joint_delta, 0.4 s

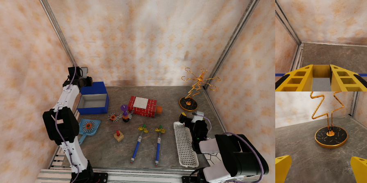R joints 2 90 14 61 9 10, 368 -316 109, 96 -12 -25, -16 -98 -13, 93. L joints 17 114 105 -26 7 5, 562 421 252, 82 7 -56, 9 -100 0, 24. Camera -86 24 823, 69 3 -72, 4 -100 -1

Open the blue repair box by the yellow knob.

L493567550558495488495
